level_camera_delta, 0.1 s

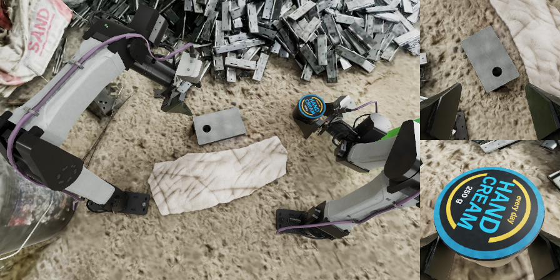R 320 682 299, -64 14 75, 76 2 65, 84. L -62 510 274, 77 60 -21, -26 -1 -97, 87. Camera 718, -3 96 28, 100 3 0

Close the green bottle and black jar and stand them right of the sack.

R503506498500503500489 L500500500500500500501
